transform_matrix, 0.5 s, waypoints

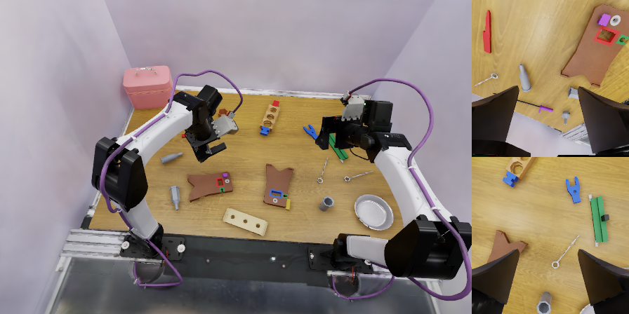R 343 -259 196, 72 27 -63, 28 -96 -9, 87. L 308 181 142, 22 -9 -97, -87 -47 -15, 86. Camera -171 36 843, 54 2 -84, 6 -100 2
right matrix: 0.630 0.281 0.724 0.343 0.111 -0.955 0.275 -0.259 0.769 -0.093 -0.633 0.196; gripper: 0.087
left matrix: 0.445 -0.868 0.220 0.308 -0.877 -0.472 -0.093 0.181 0.184 -0.151 -0.971 0.142; gripper: 0.086

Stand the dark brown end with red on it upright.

left matrix: 0.261 -0.965 -0.039 0.244 -0.950 -0.264 0.165 0.127 -0.169 -0.006 -0.986 0.071
